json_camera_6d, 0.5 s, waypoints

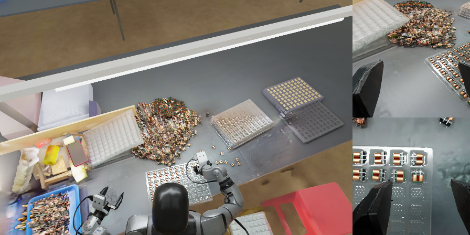R 136 274 1103, -13 7 99, 96 -22 14, 60. L -290 347 921, 34 -60 72, 94 21 -27, 80. Camera 1133, -1 -57 -82
{"right": {"position": [0.136, 0.274, 1.103], "rotation": [-0.230, -0.972, 0.040, 0.965, -0.222, 0.140], "gripper": 0.060}, "left": {"position": [-0.290, 0.347, 0.921], "rotation": [-0.009, -0.773, -0.635, 0.940, 0.210, -0.269], "gripper": 0.080}}

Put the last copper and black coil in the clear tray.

{"right": {"position": [0.136, 0.281, 1.074], "rotation": [-0.279, -0.960, 0.032, 0.945, -0.269, 0.184], "gripper": 0.060}, "left": {"position": [-0.290, 0.347, 0.921], "rotation": [-0.008, -0.773, -0.635, 0.940, 0.211, -0.269], "gripper": 0.080}}
